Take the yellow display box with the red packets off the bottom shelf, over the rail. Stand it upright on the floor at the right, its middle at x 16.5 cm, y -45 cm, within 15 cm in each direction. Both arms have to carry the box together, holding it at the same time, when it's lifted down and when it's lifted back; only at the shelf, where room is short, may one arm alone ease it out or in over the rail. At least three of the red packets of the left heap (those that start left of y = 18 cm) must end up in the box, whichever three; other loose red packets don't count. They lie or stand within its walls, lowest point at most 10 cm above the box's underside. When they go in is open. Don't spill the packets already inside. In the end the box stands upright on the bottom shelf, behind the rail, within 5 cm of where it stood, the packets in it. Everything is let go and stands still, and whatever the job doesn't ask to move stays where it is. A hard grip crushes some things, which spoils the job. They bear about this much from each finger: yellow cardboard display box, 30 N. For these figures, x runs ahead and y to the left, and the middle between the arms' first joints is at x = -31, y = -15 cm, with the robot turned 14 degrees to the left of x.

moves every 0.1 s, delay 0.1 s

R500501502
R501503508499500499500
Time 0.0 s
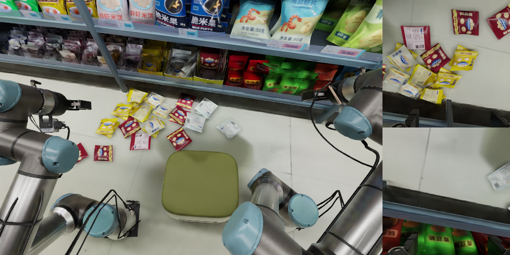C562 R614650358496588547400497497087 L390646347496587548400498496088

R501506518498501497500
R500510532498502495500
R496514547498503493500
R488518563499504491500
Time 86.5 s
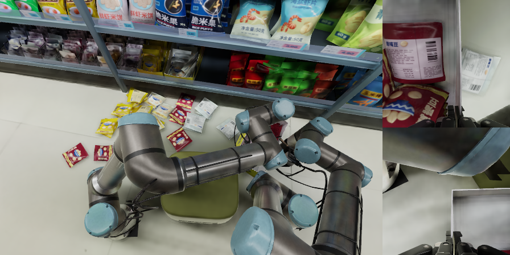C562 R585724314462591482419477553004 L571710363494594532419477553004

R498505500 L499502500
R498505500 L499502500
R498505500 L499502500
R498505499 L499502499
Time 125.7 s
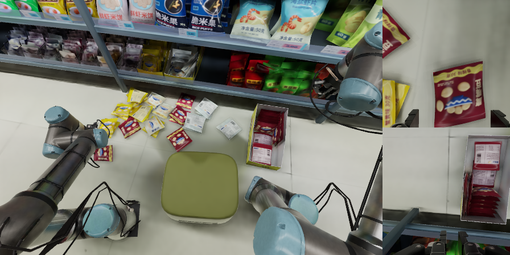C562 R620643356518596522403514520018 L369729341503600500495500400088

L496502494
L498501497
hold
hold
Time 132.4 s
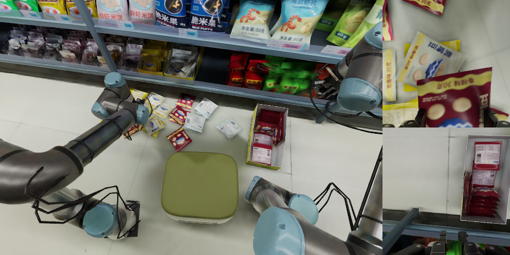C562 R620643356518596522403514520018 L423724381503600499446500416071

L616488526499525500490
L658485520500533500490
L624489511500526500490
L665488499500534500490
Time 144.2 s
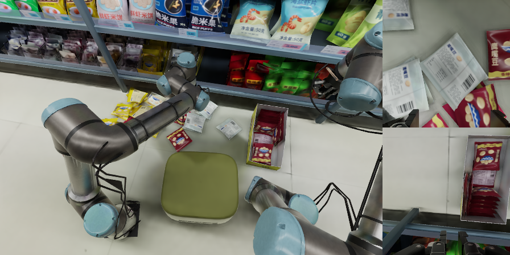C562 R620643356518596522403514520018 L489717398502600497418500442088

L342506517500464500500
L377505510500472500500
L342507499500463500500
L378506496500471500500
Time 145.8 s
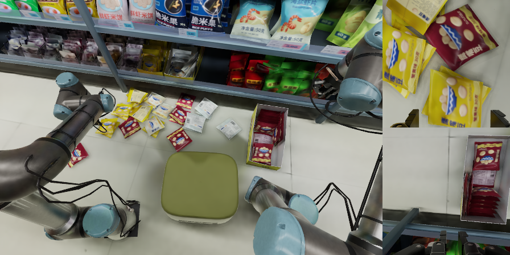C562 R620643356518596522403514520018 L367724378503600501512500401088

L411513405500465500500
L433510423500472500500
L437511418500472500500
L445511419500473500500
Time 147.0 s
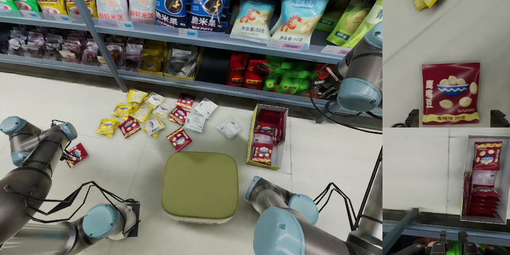C562 R620643356518596522403514520018 L330729333502600503563500422088

L500501498
hold
hold
hold
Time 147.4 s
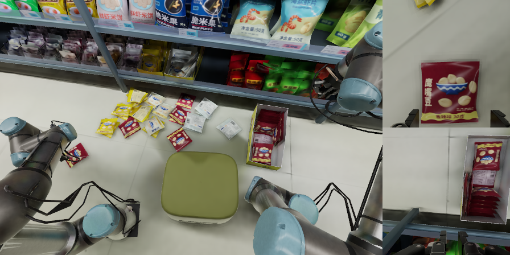C562 R620643356518596522403514520018 L330730332502600503564500423088

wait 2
L501505502
L502511504500501500500
L503516505
L504521506499502499500
L505523507
L505524507499502499500
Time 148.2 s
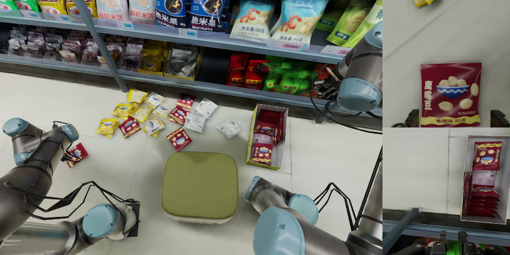C562 R620643356518596522403514520018 L330733333502600503563500423088

L505524507500503500500
L504525506
L503525504
L503525503
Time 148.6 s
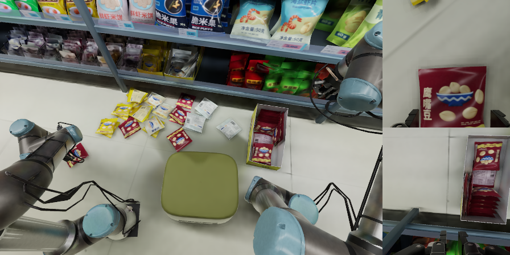C562 R620643356518596522403514520018 L331738335503600502562500422088

L502526502
L502526501
L501521501
L501517500
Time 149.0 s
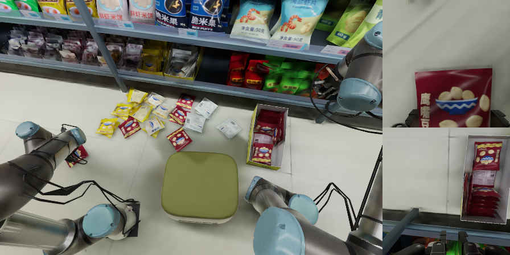C562 R620643356518596522403514520018 L332744335502600503561501421088

L501513500
L501509500499500500463
L501506500499500500463
L501504500499500500463
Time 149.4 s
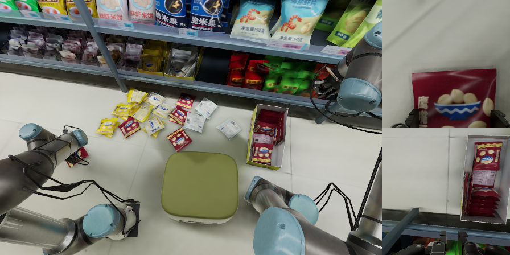C562 R620643356518596522403514520018 L332747335502600503561500421088

L500503500
L500502500500500499470
L500502500500500499479
L500502500500500499480
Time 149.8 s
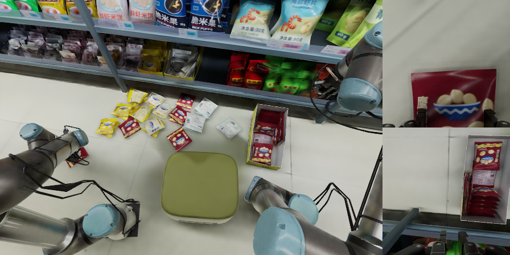C562 R620643356518596522403514520018 L332748335502600502561500421071

L501501500500500500480
hold
hold
hold
hold
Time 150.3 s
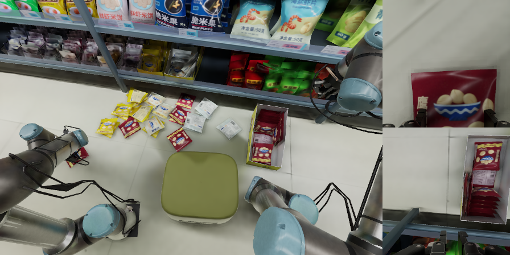C562 R620643356518596522403514520018 L332748335502600502562500421071

L500495500
L500489500
L500483499
L500479500
L499475500
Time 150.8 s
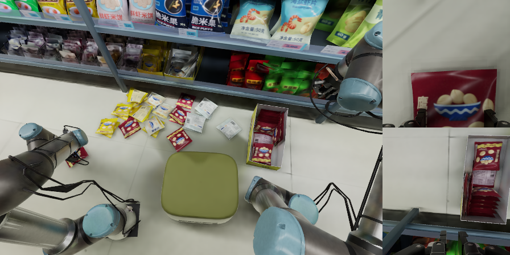C562 R620643356518596522403514520018 L332746335502600502562500421071

L499474500
L499474500
L499474500
L499480500
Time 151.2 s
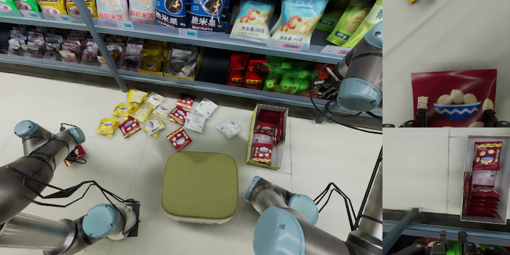C562 R620643356518596522403514520018 L332741335502600502561500421071

L499486500
L499491501
L499495501
L499497501
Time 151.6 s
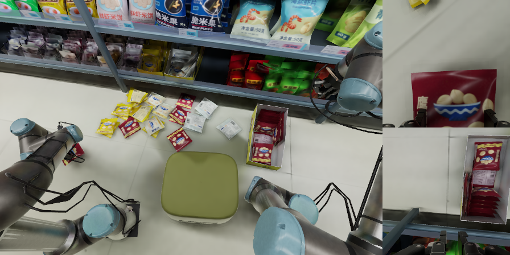C562 R620643356518596522403514520018 L332737335502600502561500421071

hold
hold
hold
hold
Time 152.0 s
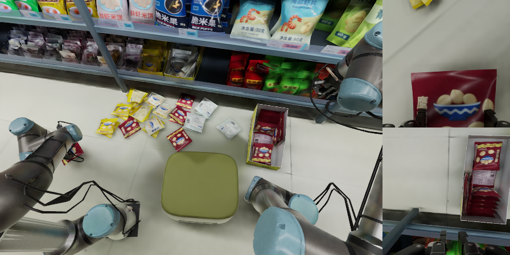C562 R620643356518596522403514520018 L331736335502600502561500421071

hold
L502501503500501499490
L507500513500504499490
L516497528500509500490
L528494548500516500490
L544491567500523500490
L561488585499530500490
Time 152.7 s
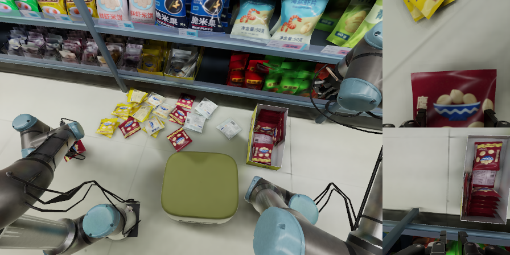C562 R620643356518596522403514520018 L335735341503600502556500417071

L581486600499536500490
L569489580499530500490
L587487586500534500490
L608486590500538500490
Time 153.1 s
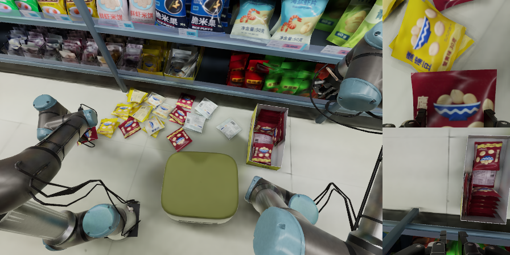C562 R620643356518596522403514520018 L350732362503600501533500406070

L591489572500531500490
L617487578500537500490
L590490555500528500490
L620488561499535500490
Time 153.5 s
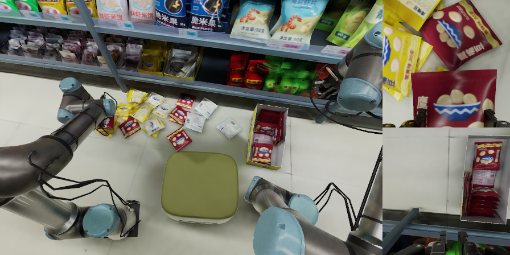C562 R620643356518596522403514520018 L374729381504600501505500400070

L594491544499527500490
L630488548499535500490
L602491534500527500490
L640489535500536500490
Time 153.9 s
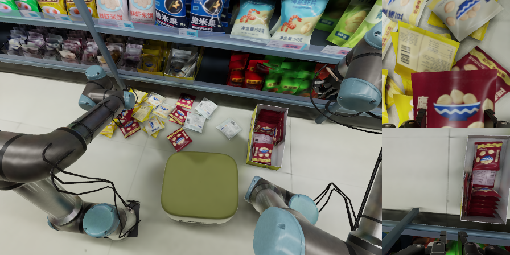C562 R620643356518596522403514520018 L400726394504600499479500402070

L610492524500528500490
L648489519500536501490
L615492511500528501490
L652489503500536501490
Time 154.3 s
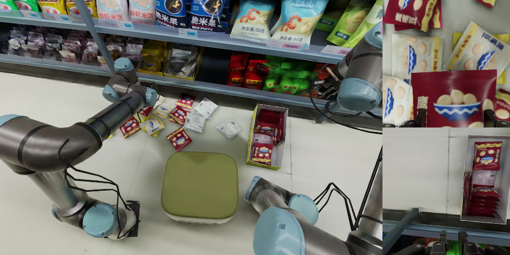C562 R620643356518596522403514520018 L430724401503600499454500411070

L618492499500528500490
L653490486500536500490
L618492485500528500490
L650491469499535500490
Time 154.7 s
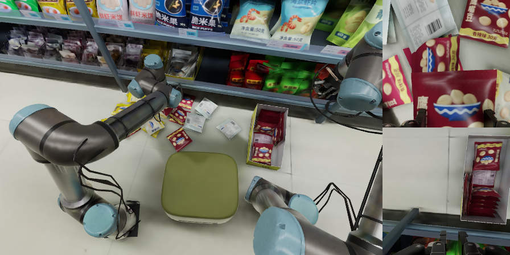C562 R620643356518596522403514520018 L462722401503600498432500427070

L615493472499527500490
L644491454499534501490
L610494461500526501490
L635492441500533501490
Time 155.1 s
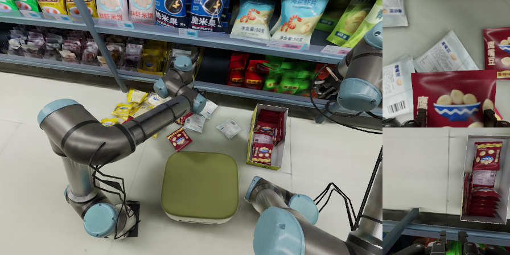C562 R620643356518596522403514520018 L494719394502600497416500446070

L602494452500525500490
L623493432500531500490
L592495446500524500490
L609494426500529500490
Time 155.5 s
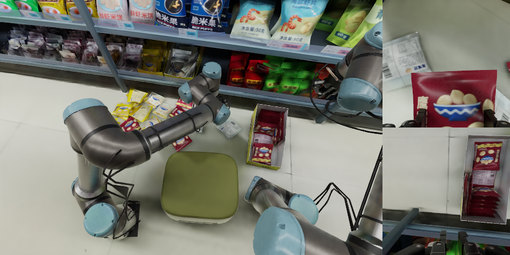C562 R620643356518596522403514520018 L522718381501600497405500468070

L582496442500522500490
L594495424500526500490
L599495412500528501490
L579496427500523501490
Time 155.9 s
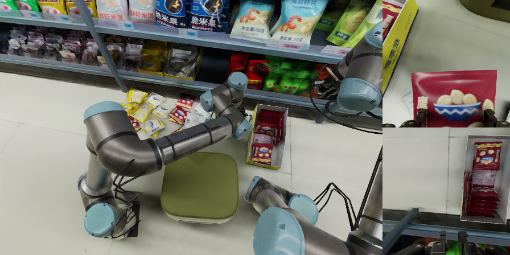C562 R620643356518596522403514520018 L545716365501600497401500489070

L578496420500523501490
L569496423500522501490
L561497427500520500490
L548498441500516500490
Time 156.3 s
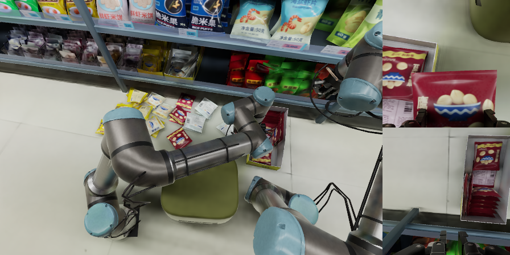C562 R620643356518596522403514520018 L564715346500600497400500509070

L531499459500511500490
L518500475500506500490
L509500487500503501490
L504500493
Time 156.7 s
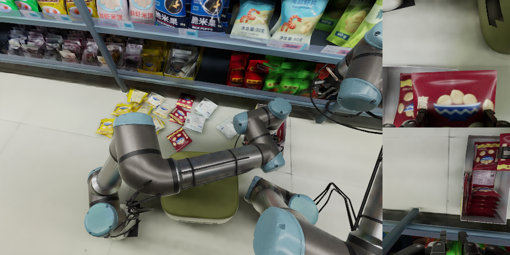C562 R620643356518596522403514520018 L573714335500600497402500519070

L502501497
hold
hold
hold
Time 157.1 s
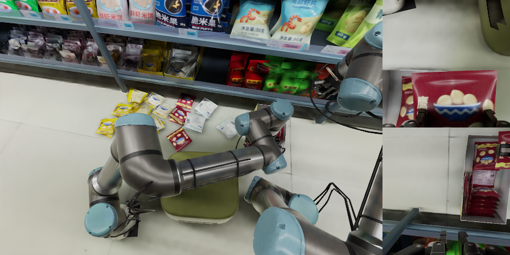C562 R620643356518596522403514520018 L574714334499600497402500520070

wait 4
L505501501499500500490
L511502502
L517503503497500500490
L520504504497500500490
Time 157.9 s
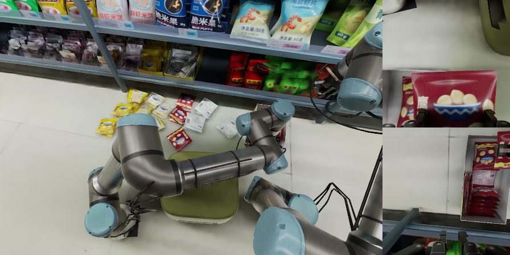C562 R620643356518596522403514520018 L575715334499600496402499520070

L521505504497500500490
L522505504497500500490
L523505504497500500490
L523505504497500500490
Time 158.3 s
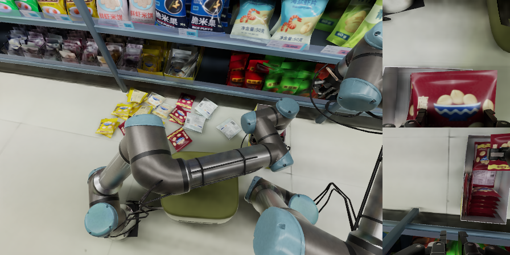C562 R620643356518596522403514520018 L580716335499600494402500520070

L523505504497500501490
L522505504497500501490
L519510502
L515514501
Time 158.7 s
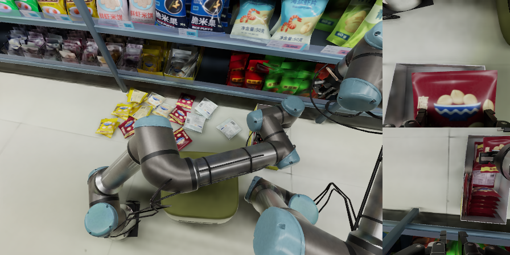C562 R620643356518596522403514520018 L586717336498600492402500520070

L512519500
L509520499
L507522499499500500490
L505523499497500500490
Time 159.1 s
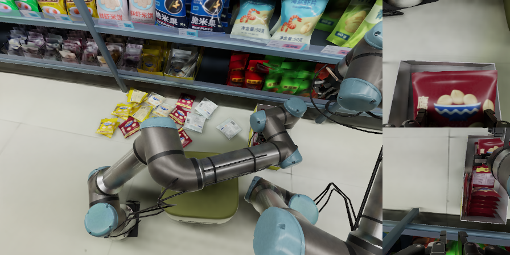C562 R620643356518596522403514520018 L589721336497600491402499520070

L503524499496500500490
L501525499496500500490
L500525500495500500490
L499524500495500501490
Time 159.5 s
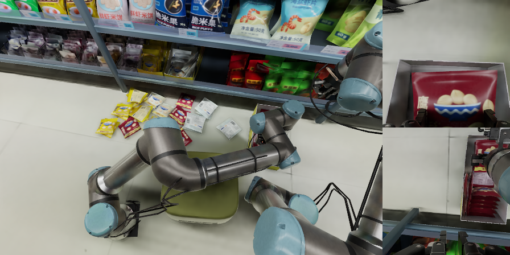C562 R620643356518596522403514520018 L590727335497599488402500520070

L499520500496500501490
L499516500
L500510500499500500518
L500506501500500500518
